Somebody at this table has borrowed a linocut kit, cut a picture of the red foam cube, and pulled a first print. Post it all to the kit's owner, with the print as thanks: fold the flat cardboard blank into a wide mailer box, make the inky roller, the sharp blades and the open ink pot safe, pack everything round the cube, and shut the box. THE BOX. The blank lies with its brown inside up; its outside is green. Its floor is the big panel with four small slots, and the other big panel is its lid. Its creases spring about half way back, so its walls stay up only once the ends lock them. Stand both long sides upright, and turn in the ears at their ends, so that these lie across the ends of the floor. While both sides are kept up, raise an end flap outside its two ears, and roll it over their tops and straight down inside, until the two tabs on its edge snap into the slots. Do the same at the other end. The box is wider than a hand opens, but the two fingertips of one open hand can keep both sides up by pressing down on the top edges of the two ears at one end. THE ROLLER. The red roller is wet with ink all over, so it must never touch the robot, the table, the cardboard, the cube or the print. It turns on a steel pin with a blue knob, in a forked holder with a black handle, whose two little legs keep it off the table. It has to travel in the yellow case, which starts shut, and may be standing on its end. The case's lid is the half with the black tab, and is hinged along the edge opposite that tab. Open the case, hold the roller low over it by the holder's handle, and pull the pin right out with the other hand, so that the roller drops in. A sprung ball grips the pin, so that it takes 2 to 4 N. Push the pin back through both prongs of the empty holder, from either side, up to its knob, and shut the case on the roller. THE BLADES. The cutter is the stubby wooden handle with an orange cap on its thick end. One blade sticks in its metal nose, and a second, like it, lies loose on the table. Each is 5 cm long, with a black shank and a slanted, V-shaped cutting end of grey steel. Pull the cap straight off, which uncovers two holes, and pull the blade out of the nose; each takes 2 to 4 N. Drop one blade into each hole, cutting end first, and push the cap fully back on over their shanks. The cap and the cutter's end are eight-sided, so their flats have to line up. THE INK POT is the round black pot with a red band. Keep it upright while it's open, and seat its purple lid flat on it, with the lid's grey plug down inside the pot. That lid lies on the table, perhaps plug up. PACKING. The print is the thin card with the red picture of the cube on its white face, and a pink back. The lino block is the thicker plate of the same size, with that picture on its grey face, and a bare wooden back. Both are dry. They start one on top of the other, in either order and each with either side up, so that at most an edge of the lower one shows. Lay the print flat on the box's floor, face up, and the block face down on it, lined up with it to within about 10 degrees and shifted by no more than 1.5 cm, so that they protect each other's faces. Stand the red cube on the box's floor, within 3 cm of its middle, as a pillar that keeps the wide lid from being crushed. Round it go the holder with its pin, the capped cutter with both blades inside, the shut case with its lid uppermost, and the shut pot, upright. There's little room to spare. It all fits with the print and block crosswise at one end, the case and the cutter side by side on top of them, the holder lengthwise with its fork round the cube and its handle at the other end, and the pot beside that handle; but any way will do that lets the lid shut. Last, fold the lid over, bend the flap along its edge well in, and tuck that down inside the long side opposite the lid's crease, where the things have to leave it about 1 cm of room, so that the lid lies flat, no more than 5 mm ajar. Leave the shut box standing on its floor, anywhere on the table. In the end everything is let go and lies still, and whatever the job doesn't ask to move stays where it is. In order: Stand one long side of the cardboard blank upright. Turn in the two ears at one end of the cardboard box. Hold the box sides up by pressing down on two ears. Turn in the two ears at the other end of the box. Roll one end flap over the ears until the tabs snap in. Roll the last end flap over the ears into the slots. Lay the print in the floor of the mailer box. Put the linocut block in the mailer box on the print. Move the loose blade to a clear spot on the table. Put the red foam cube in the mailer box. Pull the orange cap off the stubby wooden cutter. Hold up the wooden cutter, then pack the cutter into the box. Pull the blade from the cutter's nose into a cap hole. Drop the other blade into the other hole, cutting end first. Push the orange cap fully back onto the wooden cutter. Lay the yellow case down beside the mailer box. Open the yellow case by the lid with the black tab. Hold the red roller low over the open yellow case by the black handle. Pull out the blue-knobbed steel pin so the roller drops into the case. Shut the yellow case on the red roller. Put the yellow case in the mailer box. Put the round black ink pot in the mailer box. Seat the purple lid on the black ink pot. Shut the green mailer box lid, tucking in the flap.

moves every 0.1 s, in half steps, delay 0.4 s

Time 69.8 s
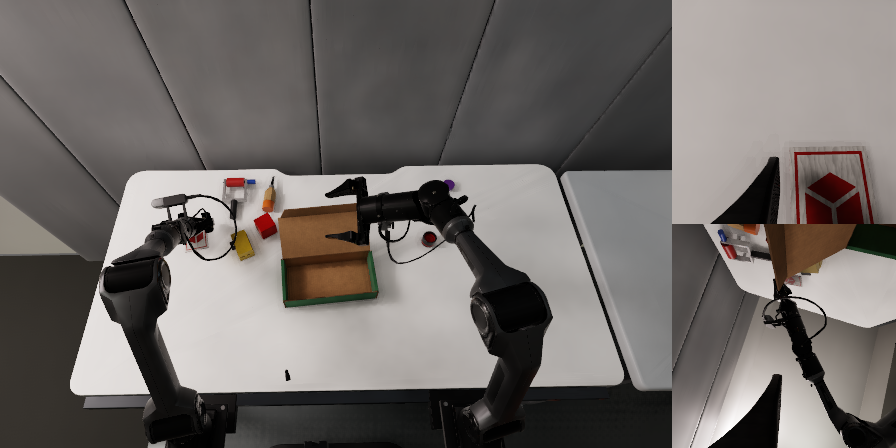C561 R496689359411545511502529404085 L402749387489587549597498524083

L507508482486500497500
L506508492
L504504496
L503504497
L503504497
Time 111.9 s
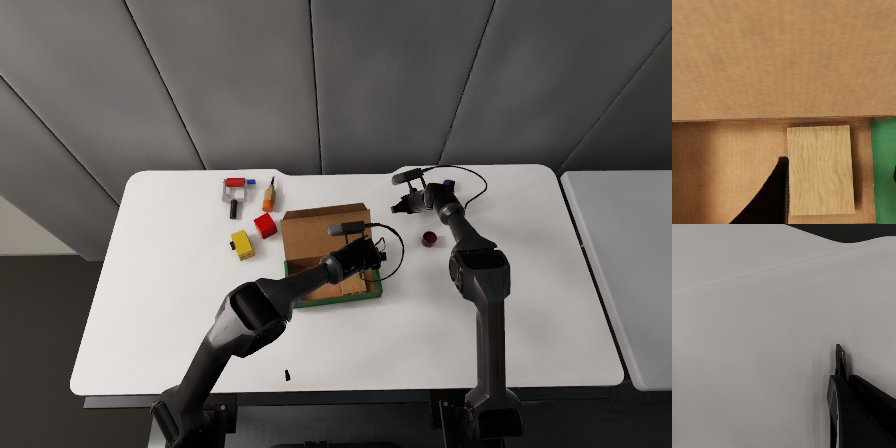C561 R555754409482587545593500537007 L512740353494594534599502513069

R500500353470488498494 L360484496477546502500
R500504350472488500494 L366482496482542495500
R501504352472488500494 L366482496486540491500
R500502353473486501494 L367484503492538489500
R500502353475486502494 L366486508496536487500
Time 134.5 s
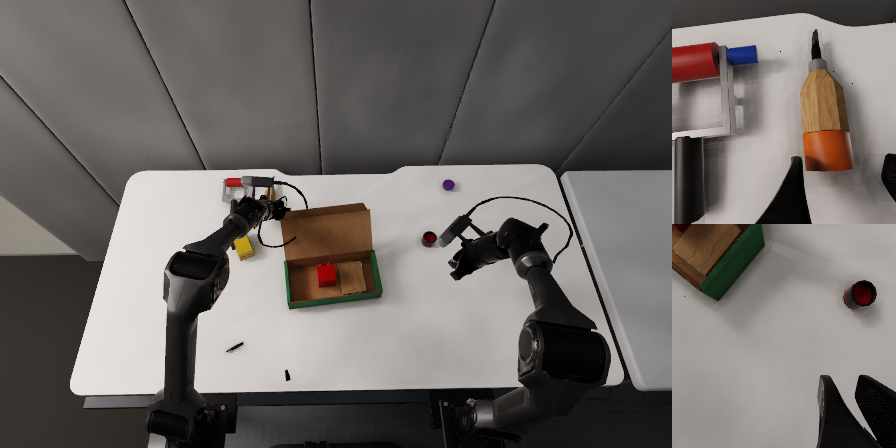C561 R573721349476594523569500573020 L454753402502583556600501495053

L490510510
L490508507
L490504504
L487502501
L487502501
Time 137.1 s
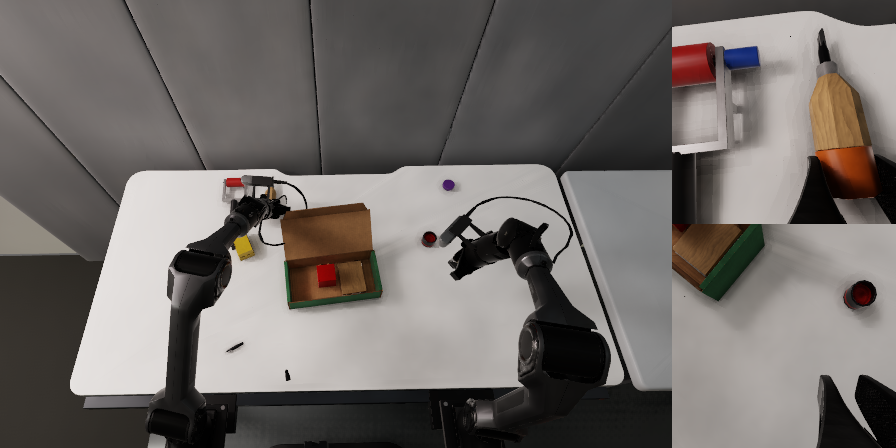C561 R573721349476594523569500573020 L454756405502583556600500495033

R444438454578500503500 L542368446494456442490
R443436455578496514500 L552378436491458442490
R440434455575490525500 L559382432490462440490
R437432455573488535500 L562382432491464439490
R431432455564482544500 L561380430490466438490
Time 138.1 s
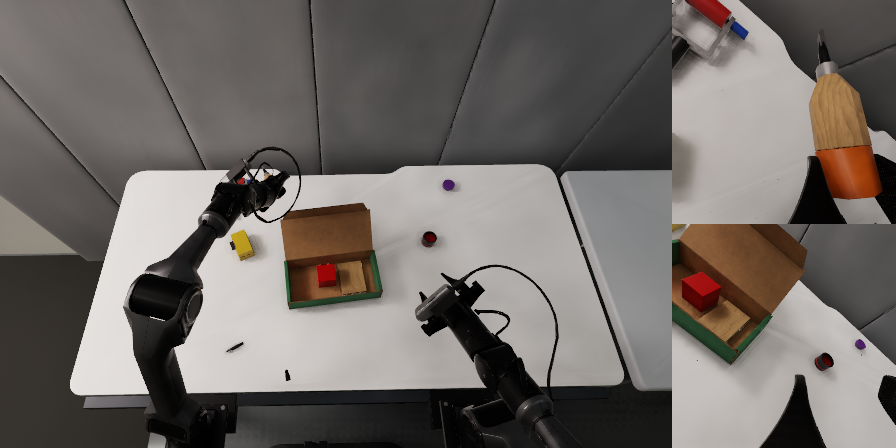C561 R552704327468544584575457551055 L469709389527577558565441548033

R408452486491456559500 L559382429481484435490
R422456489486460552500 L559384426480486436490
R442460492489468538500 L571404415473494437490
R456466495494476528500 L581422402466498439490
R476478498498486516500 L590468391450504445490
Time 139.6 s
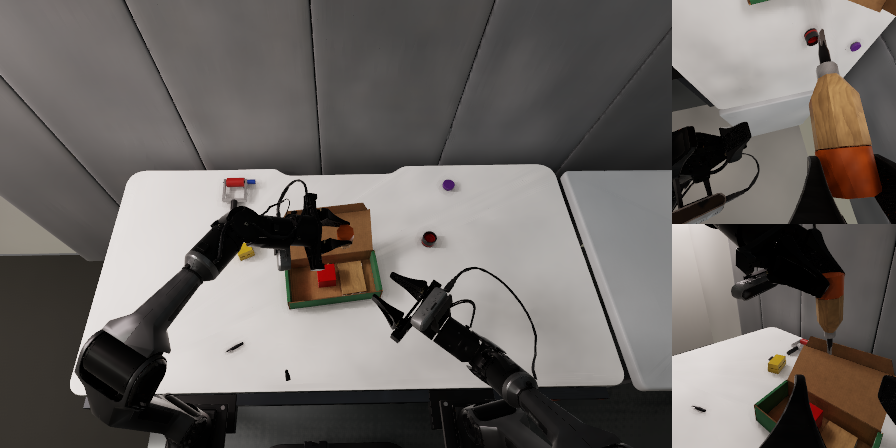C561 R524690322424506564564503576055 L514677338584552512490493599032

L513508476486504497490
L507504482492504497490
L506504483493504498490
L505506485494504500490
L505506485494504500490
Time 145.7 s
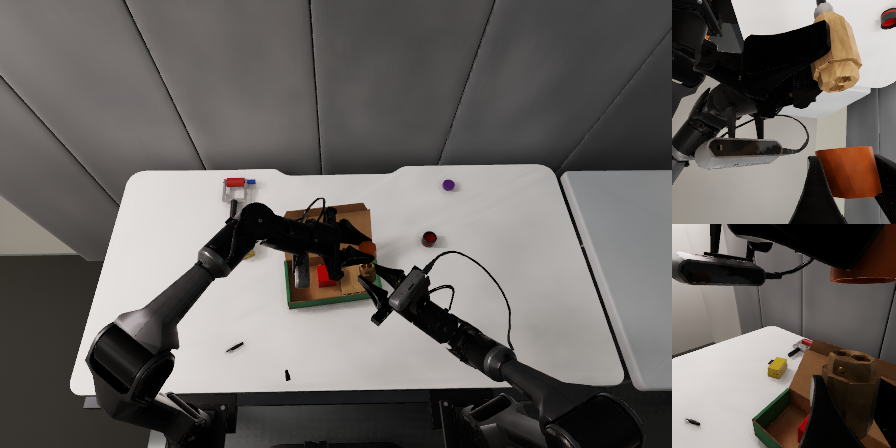C561 R516690330423509564564505576032 L519669332587549499492515599032

hold
L475496488525502506490
L449492477552502511490
L431496466573504515490
L428502466580504517490
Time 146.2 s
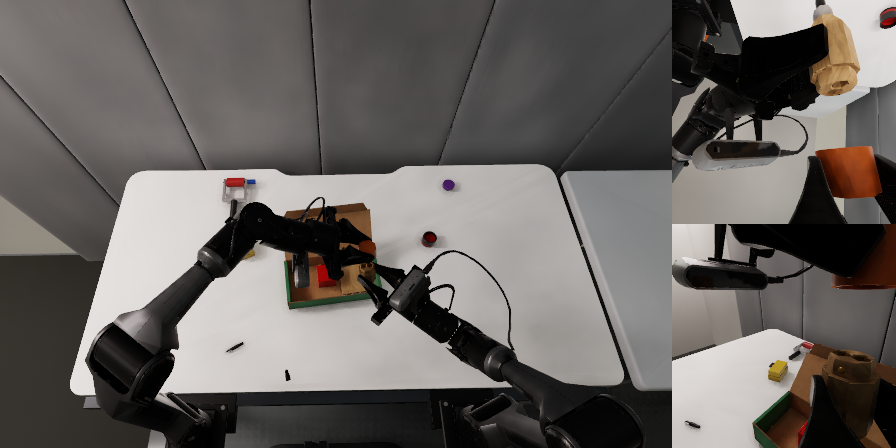C561 R516689330423508564564505577032 L519668331587549500492514599032

L433526468580510523490
L435546471577512528490
L451574478573518535490
L463590485571522539490
L475598491569528545490
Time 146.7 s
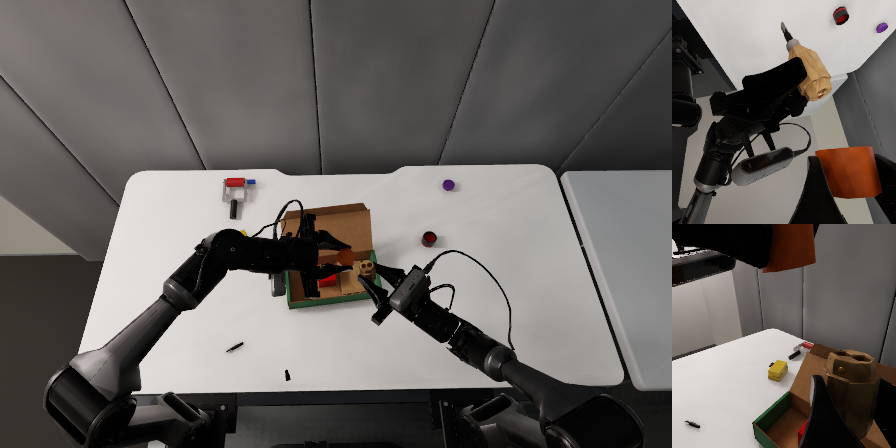C561 R516689330423508564564505577032 L506666324583552519495471596032

L479598493567532546490
L480596494564536546490
L480594494564538546490
L482592493563540548490
L482592493560542548490
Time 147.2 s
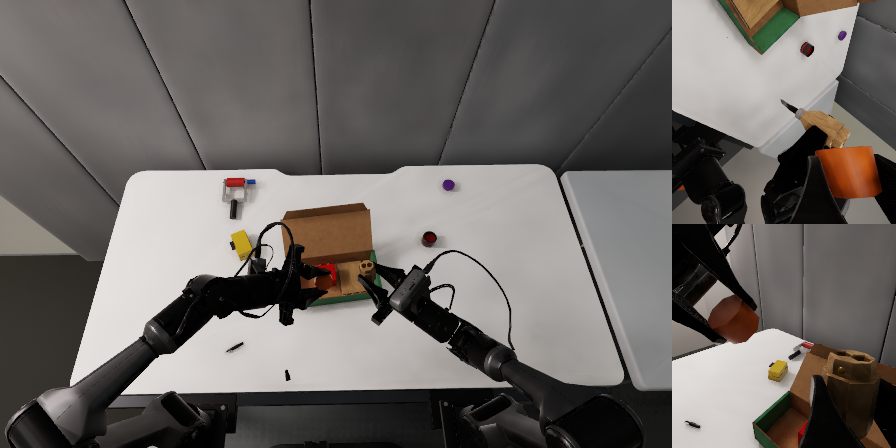C561 R516689330423508564564505577032 L498683319573560533523433571032

L482592493559546549490
L485596493556548549490
L485596490551550550490
L485596490551552550490
L485596490549554550490
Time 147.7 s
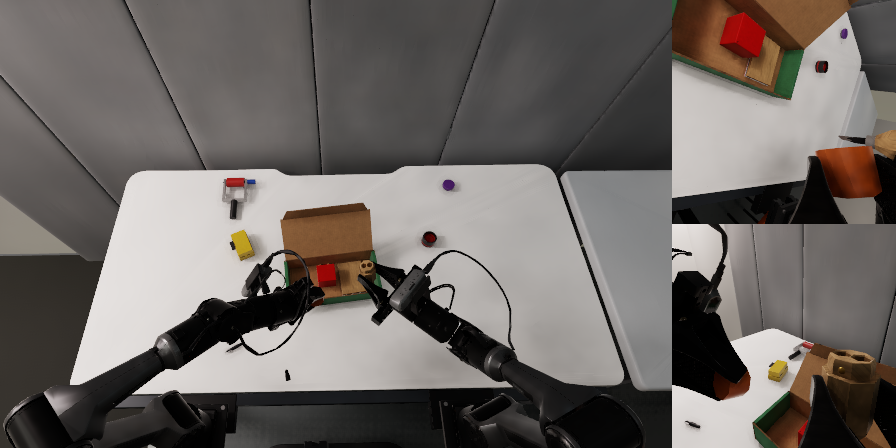C561 R516689330423508564564505577032 L493704316562567540563427525032

L483596488547556552490
L483596488544560549490
L483596486543562550490
L482598484539564549490
L480598486536564549490
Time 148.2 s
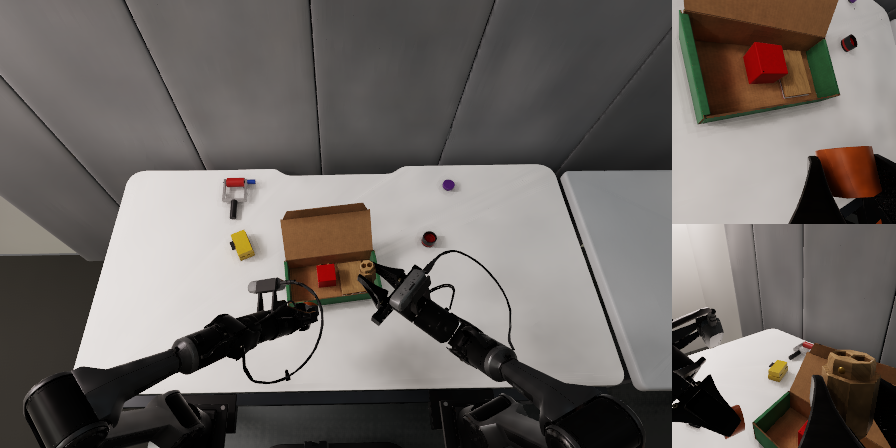C561 R516689330423508564564505577032 L488722315554573542584448482032

L480592486529560542490
L482584487526556536490
L486564488519544526490
L489548488514534520490
L492550491508520511490
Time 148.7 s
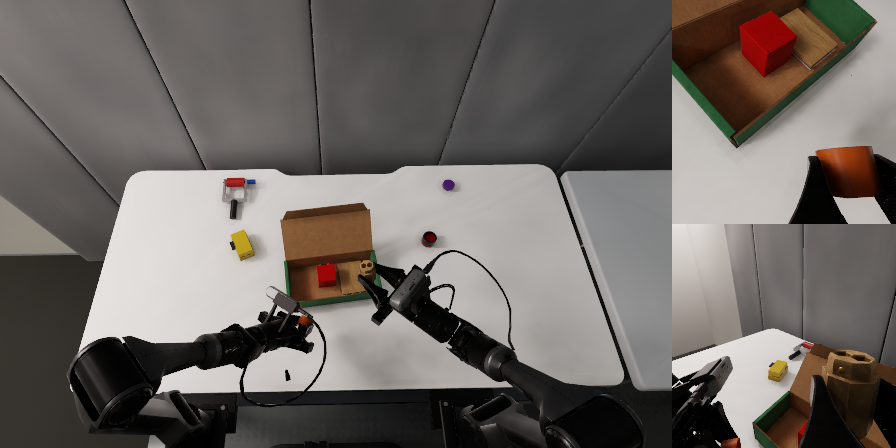C561 R516689330423508564564505577032 L483743312546580539575488435032

L493558490504510507490
L494550491501506504490
L493534493
L493518493
L493512493
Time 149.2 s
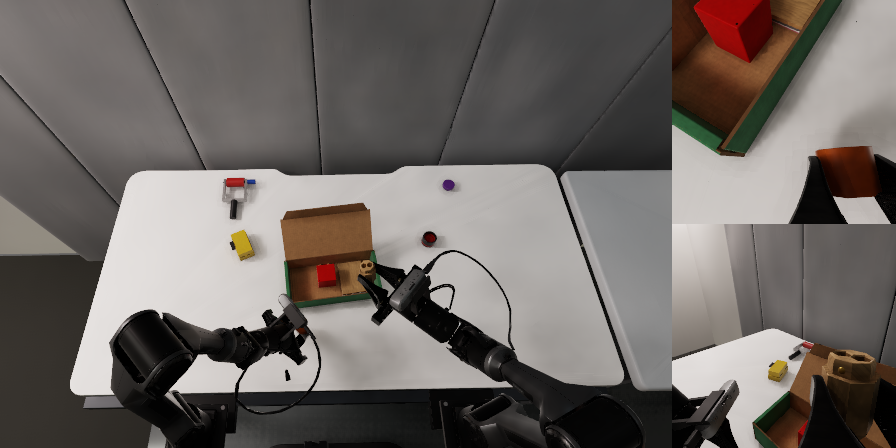C561 R516689330423508564564505577032 L481753312545581537563500423032

L493510490
L493510490
L493510490
L493510490
L494508491
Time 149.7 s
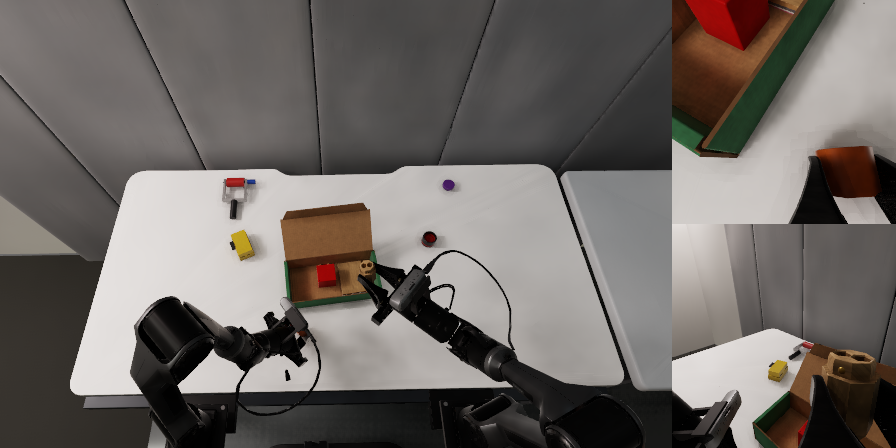C561 R516689330423508564564505577032 L481755312545581537564500423032

L497504494
L496504496
L497504497
L499504496
L497504497
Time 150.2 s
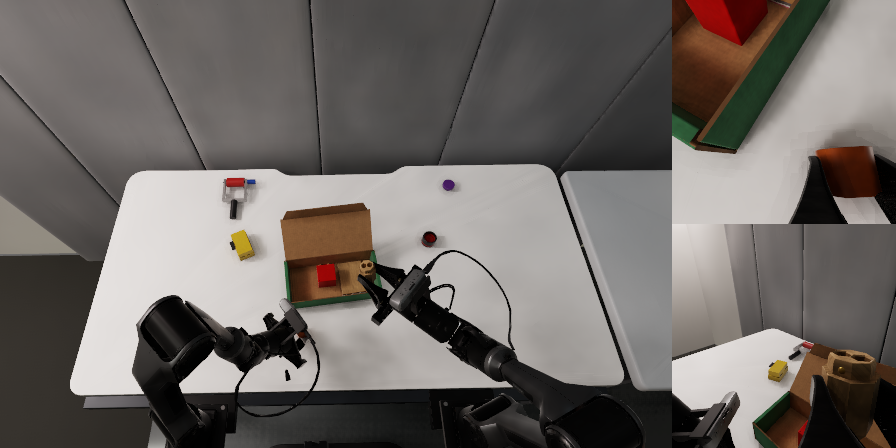C561 R516689330423508564564505577032 L480756311545581537563501422032

L497504497
L497502497
L497502497
L497502497
hold
L499502499500500500515
L499502499500500500515
L500500500500500500511
L504494504
L506494506
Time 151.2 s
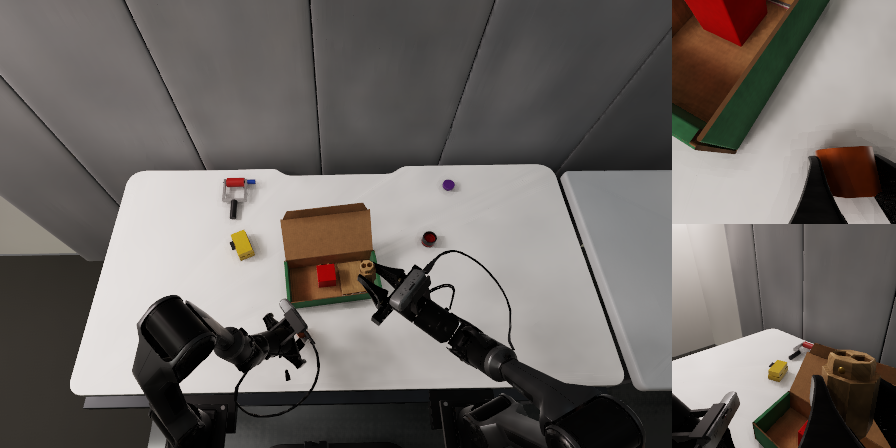C561 R516689330423508564564505577032 L480756311545581537563501422035

L506494506
L506494506
L520448512510500479500
L532402516518502458500
L552376522521506444480
L566372522519510440480
L576374524518516441490
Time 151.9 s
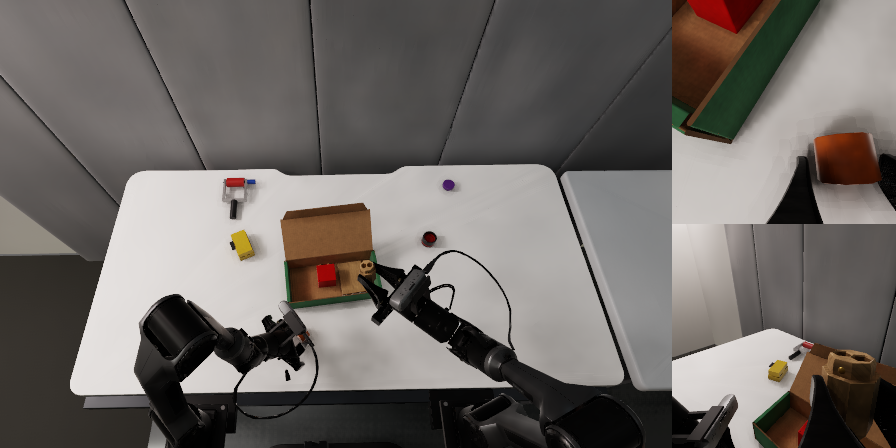C561 R516689330423508564564505577032 L481753311548579538562500421046

L580370525517518442500
L584366530515522444500
L582364530512526444500
L572376525509528452500
L565388521509530458500
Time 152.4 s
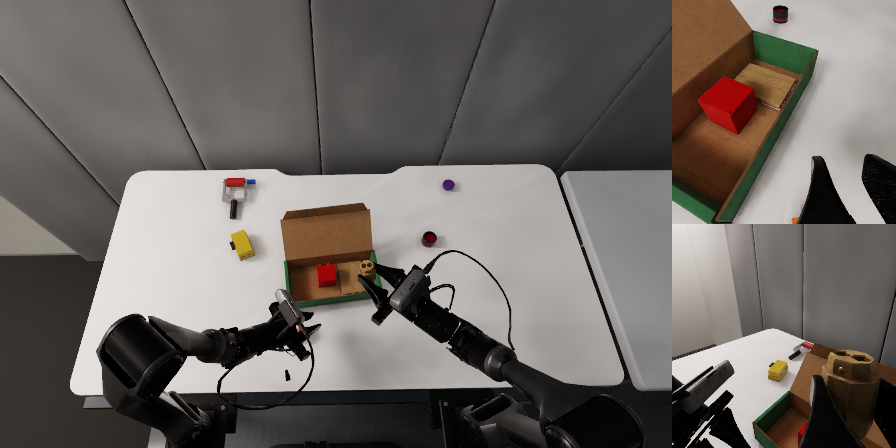C561 R516689330423508564564505577032 L494732316574553541554489416027

L549418514506524472500
L535442508505518479500
L520470503500510489500
L510484504499504493500
L504492504
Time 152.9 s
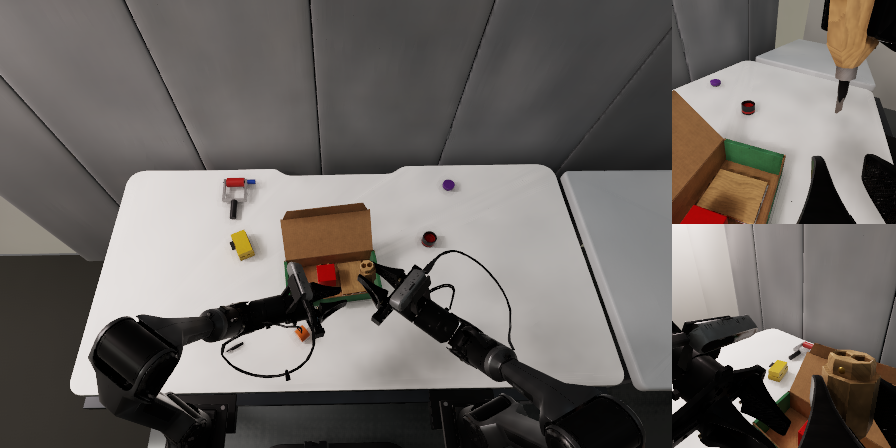C561 R516689330423508564564505577032 L509709322593524529534483407027

L504494504
L503494503
L503494503
L503494503
L503496503
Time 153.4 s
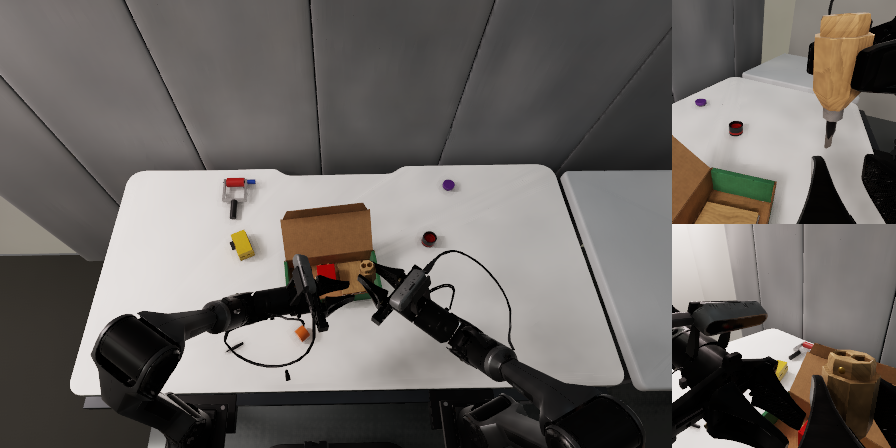C561 R516689330423508564564505577032 L511706322594521526529482406027

hold
hold
hold
hold
L514500503
L525502506499500499500
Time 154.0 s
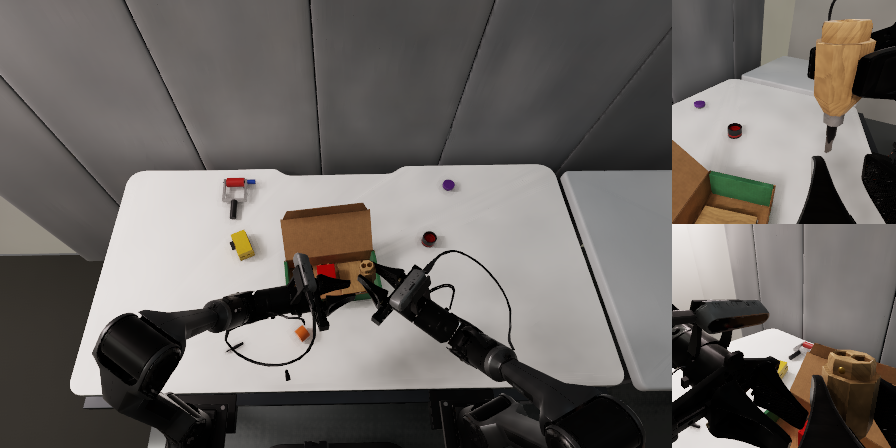C561 R516689330423508564564505577032 L511705322595519525529482406027

L534502506496500499500
L531504503
L527506502
L521508502
L520508503
L518508502
L517508500499500504500
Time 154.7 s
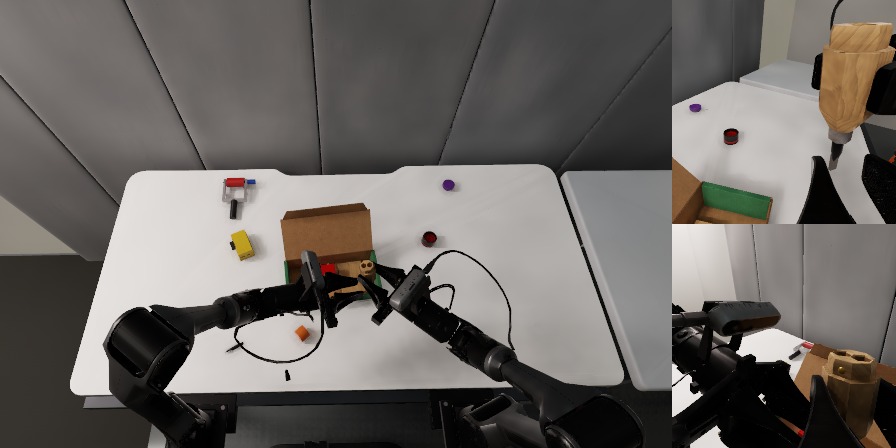C561 R516689330423508564564505577032 L517705324595518525528479406027

L516508499
L511506500
L507506499
L504506499
L503506497
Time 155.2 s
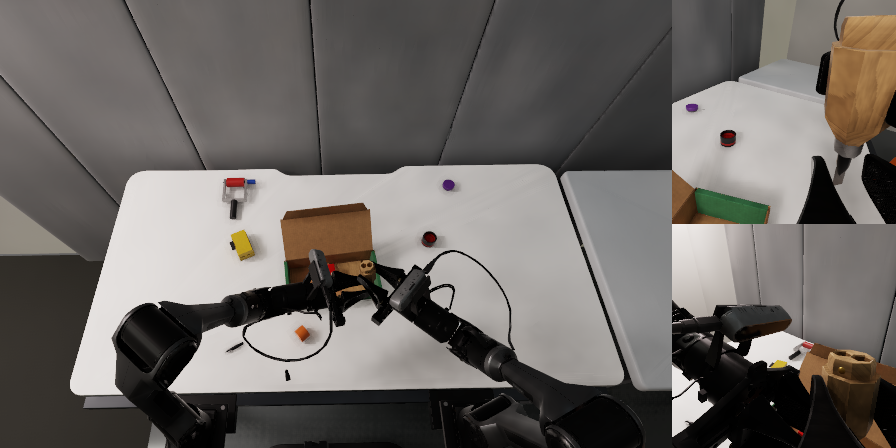C561 R516689330423508564564505577032 L520705324595518525528479407027

L503506497499500501473
L503506497499500501473
L501504499500500503488
L499504499500500503494
L499504499501500501494
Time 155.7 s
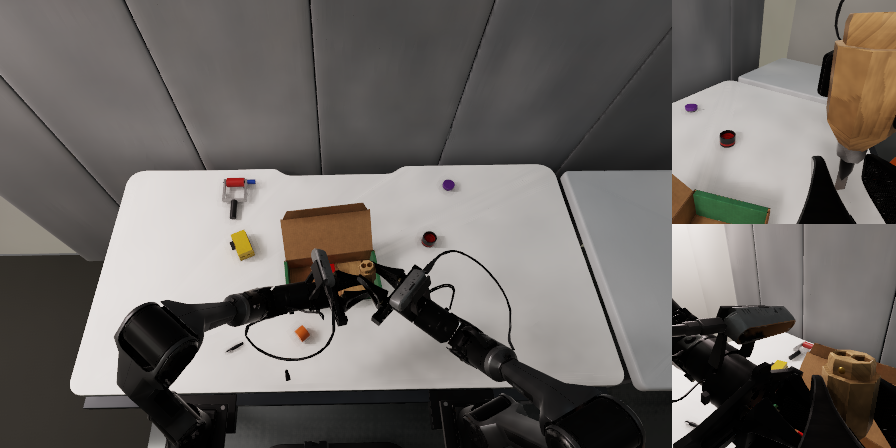C561 R516689330423508564564505577032 L521705324595518525529479407013

L499504499500500500494
hold
hold
hold
hold
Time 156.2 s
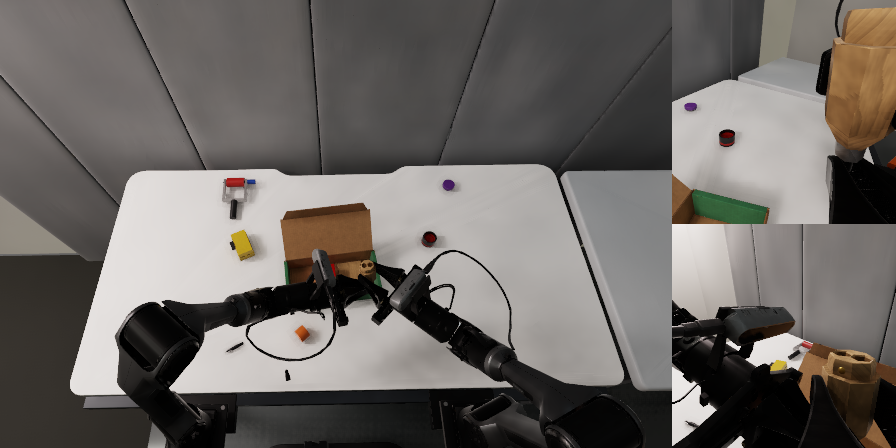C561 R516690330423508564564505576032 L521706324595519525529479407008

R497490500504500501490 L499512496499502504494
R497480500506500503490 L497522494497502506494
R497476503507500504490 L497532491496502507494
R497470503507500507490 L496538490496502510494
R497472503507500507490 L496536490497502508494
R499482501504500504490 L497528491
R501494501 L502520493
R501500501 L504514493501500496494
R501508499499502499490 L507504496503500492494
R503518497496502496490 L509498497504500490494
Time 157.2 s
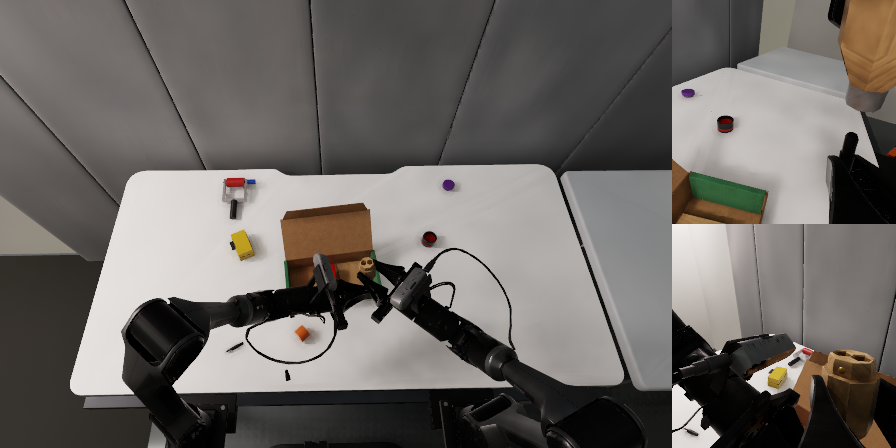C561 R515686331423505564564504577032 L520712323594524524529478407007

R504524499493502496490 L507492499504500490494
R506530497493502493490 L506488500504500490494
R504526499493502493490 L504488499503502492494
R504524499494502494490 L503490497503502494494
R504522501494502494490 L501490496
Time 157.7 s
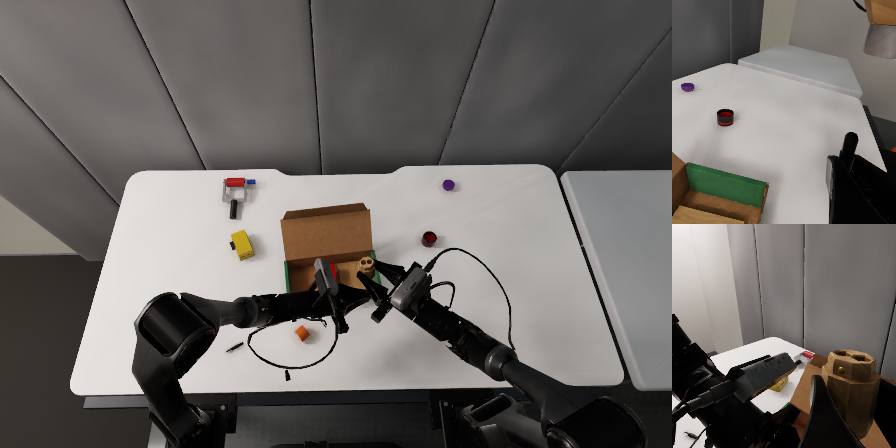C561 R515686330423504563564504577032 L521716323594522525530478407008

R503520500496502496490 L501490496
R503520500496502496490 L501490496
R503518500496502496490 L500490497
R503514500 L501492499
R503510500 L501494499
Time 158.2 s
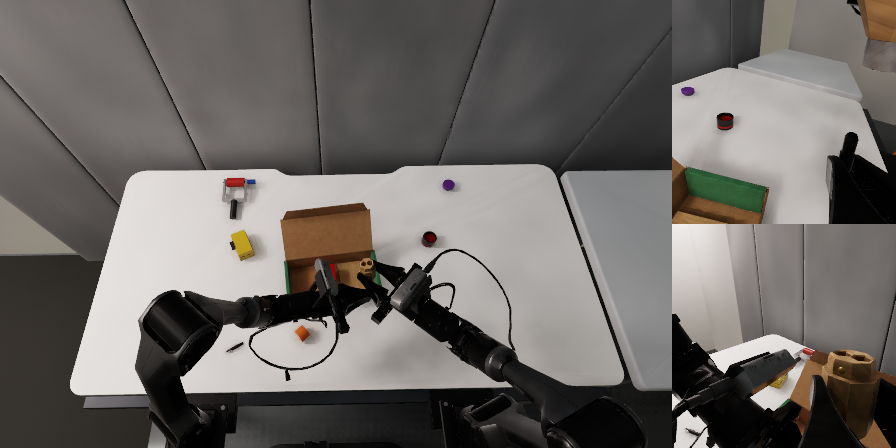C561 R515687330423505564564504577032 L521715323595521525529478407008

R503506500 L500496500
hold
hold
hold
hold
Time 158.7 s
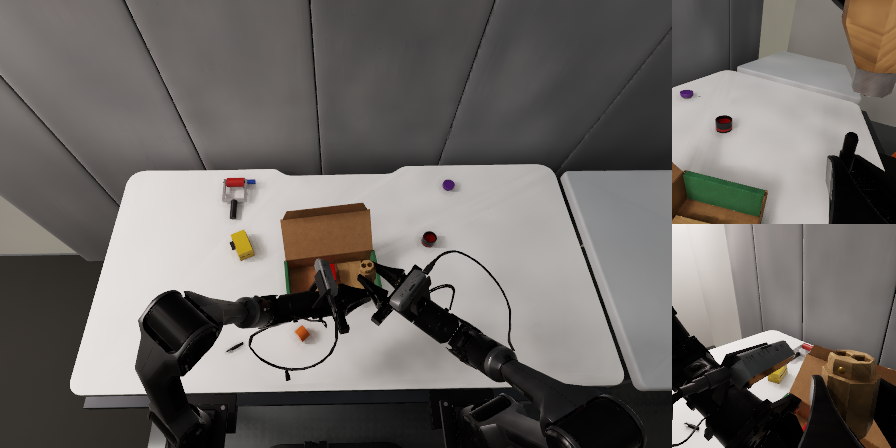C561 R516689330424507564564505576032 L522715323595520525529478407008

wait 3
L456488492504500501494
L413474487507500502494
L418434496506502500494
L446398505503506500494
L476374512500508500494
L484370521
L488370528497502503494
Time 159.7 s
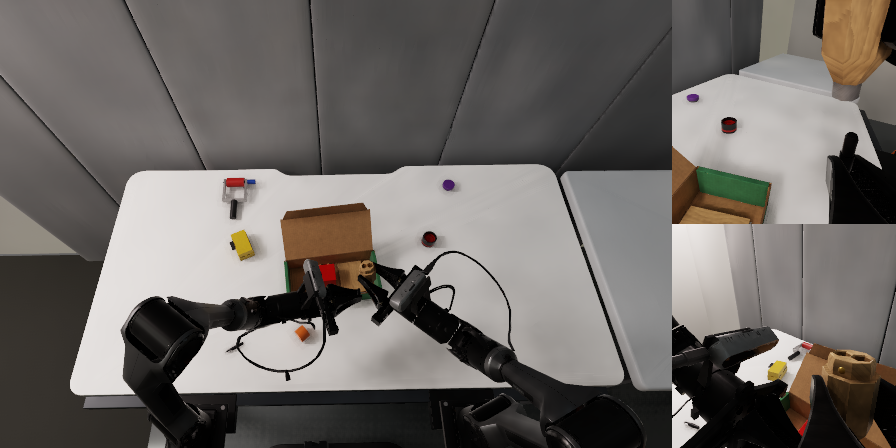C561 R516689330424508564564505576032 L511706322595518524528482406008

L491370531497502503494
L536412535
L580456537
L572502531497496503494
L541526525494494503494
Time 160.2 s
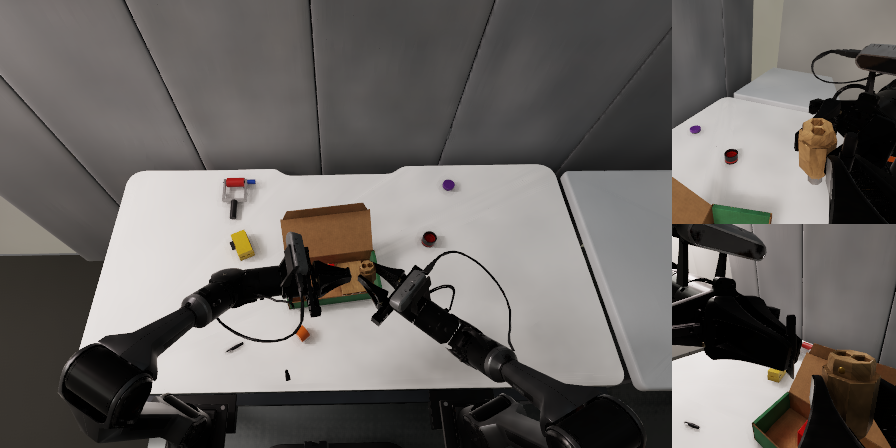C561 R516689330424508564564505576032 L509680324597516518521483404008

L511522520496494501494
L504512516499494501494
L503510514
L503510514
L503510511
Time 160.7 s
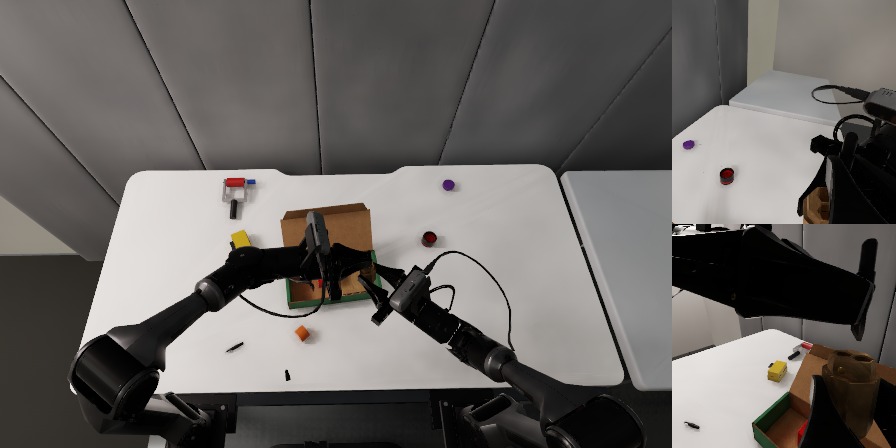C561 R516689330424508564564505576032 L519677327597517517520483404008

L503508511497494500494
L501506510
L501506507
L500504503
hold
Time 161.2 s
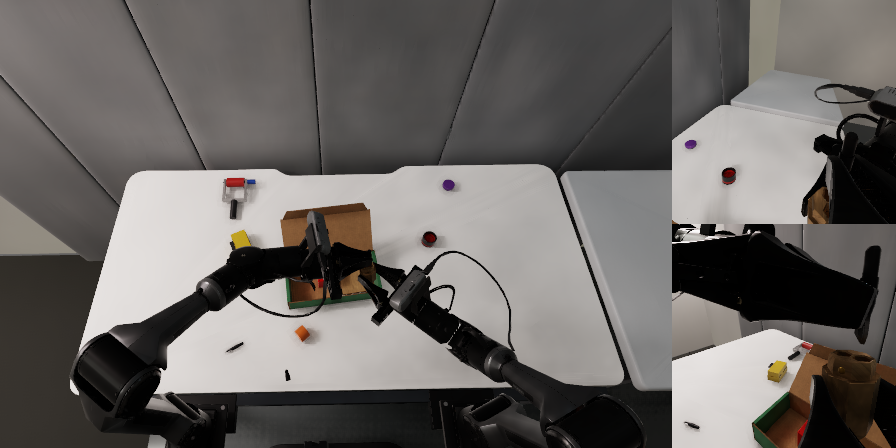C561 R516689330424508564564505576032 L519677328597517519521483404008

hold
hold
L500502497
L500504497497502500494
L499504499
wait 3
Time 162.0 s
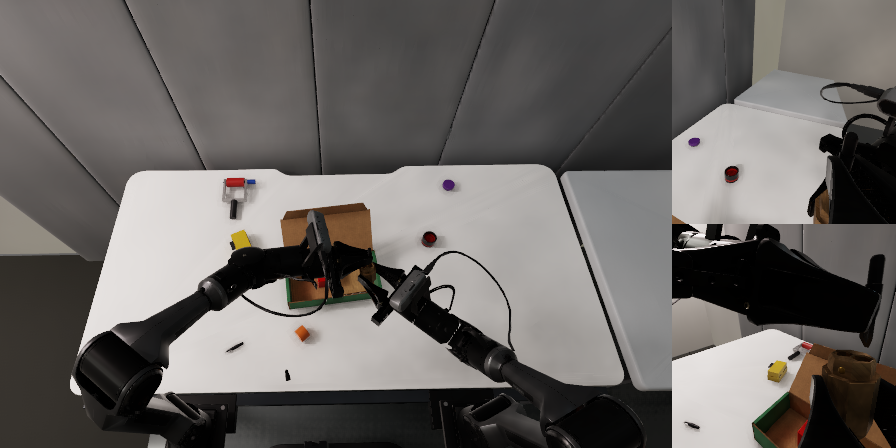C561 R516689330424508564564505576032 L519678329596517520523482404008

hold
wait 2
L500506497
L501512499
L501512499
L501512499
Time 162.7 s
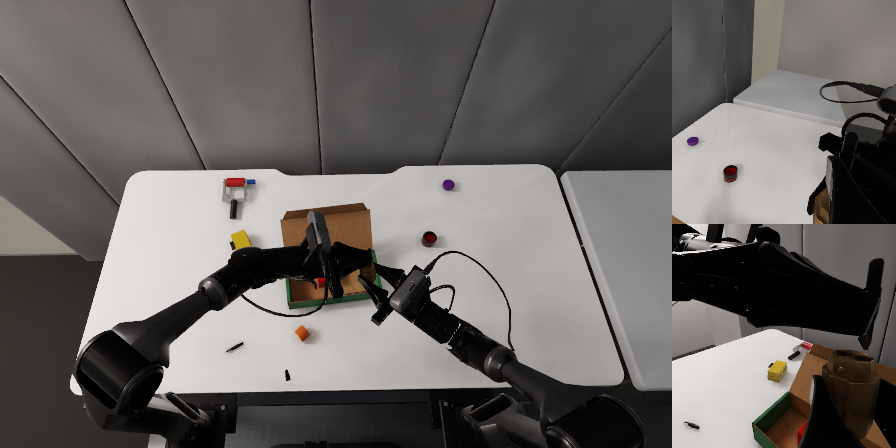C561 R516689330424508564564505576032 L519678329597517519522481404008

L503512497
L501508499
L503504500
hold
hold
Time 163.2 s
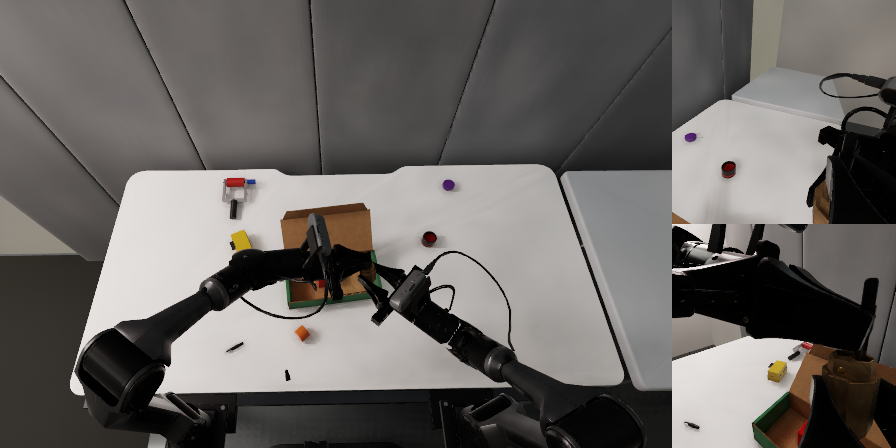C561 R516689330424508564564505576032 L519681328597518519522481404008

hold
hold
hold
L501498499500498500514
L501498499500500500512
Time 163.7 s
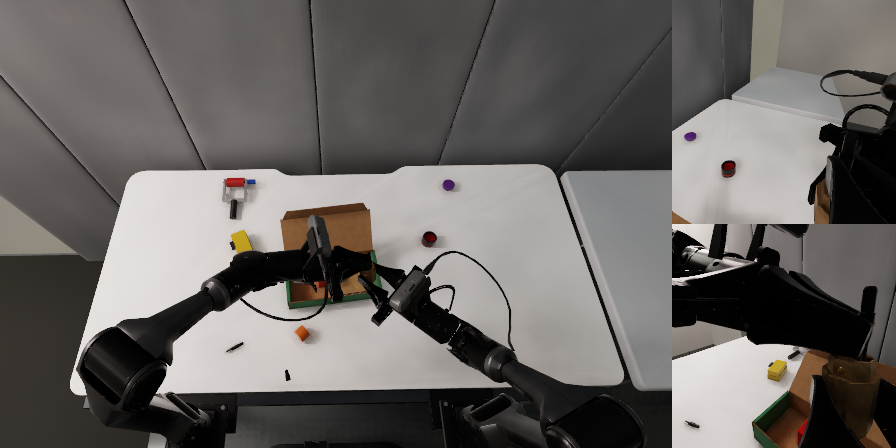C561 R516690330424508564564505576032 L519682328597518519522481404008

L501500499500500500508
hold
hold
hold
hold
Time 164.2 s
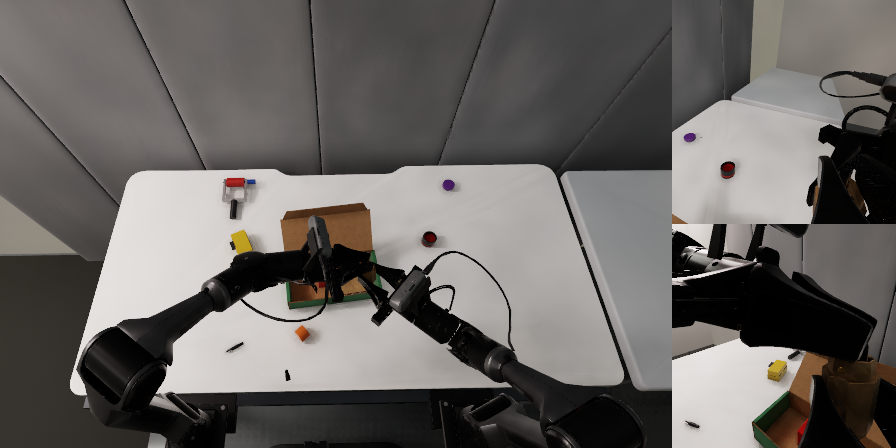C561 R516690330424508564564505576032 L519682328597517519522480404018

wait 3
L460500497511480509500
L420498492522460517500
L398528487523452533510
L397560486518454541510
L404588484510462551505
L406600483506466555500
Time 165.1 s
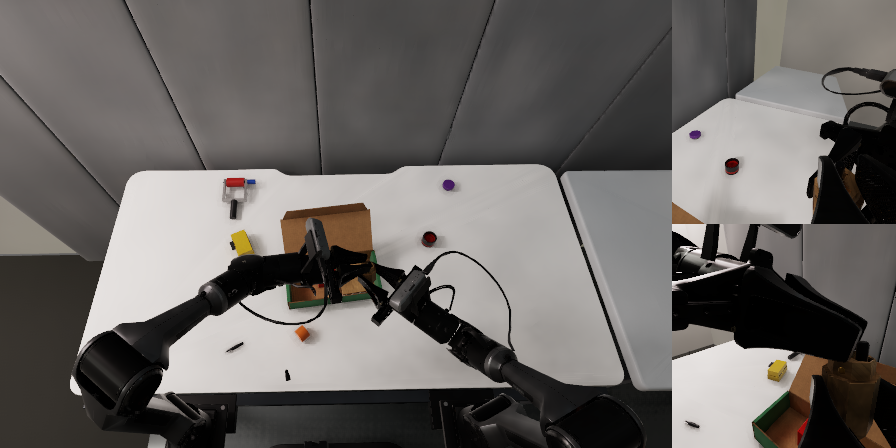C561 R516690330424508564564505576032 L514682327594521528531486406018

L407600481503472558500
L406600480500476561500
L406598480493482565500
L404598479488486568500
L407598476479490570500
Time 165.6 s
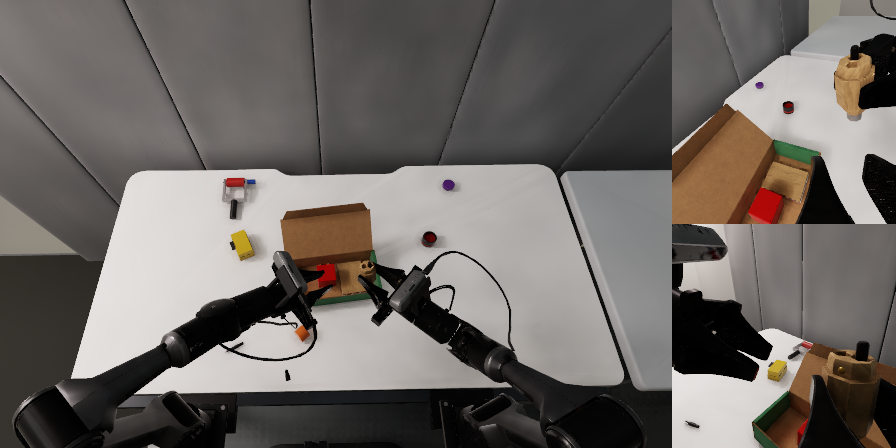C561 R516690330424508564564505576032 L491701323568550554556513418028

L411594472473492570500
L417590475469494569500
L423580480466496569500
L431570483462494564500
L435564482459494562500
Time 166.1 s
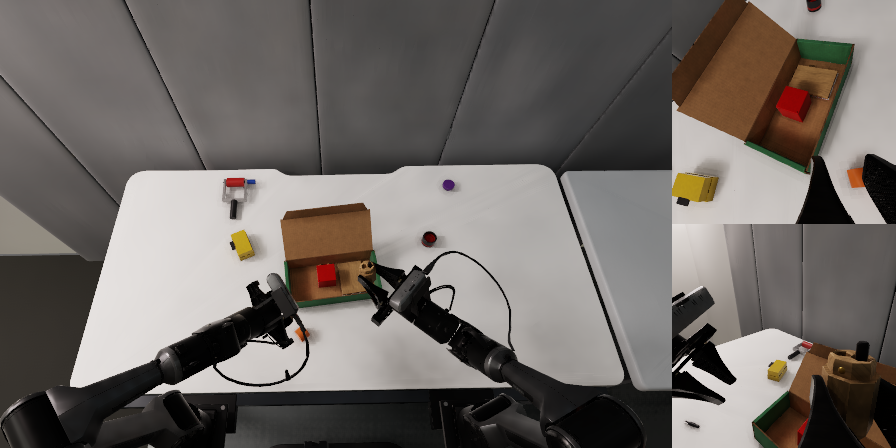C561 R516690330424508564564505576032 L470721317531581550552529420028

L437560483455492560500
L435558485452490557500
L438554485448486553500
L439552483445486550500
L442550483441482546500
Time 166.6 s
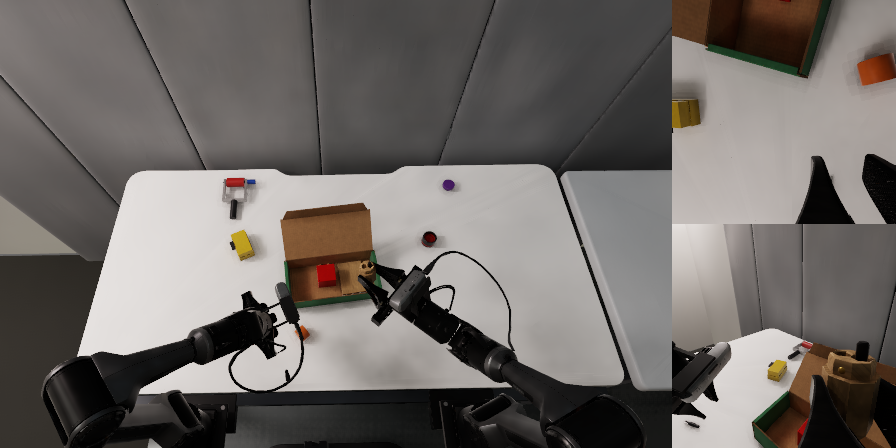C561 R516690330424508564564505576032 L456735311489597524542526413028

L442548483441480543500
L461530491460486528500
L479512495479492515500
L492500500494498506500
L496498504
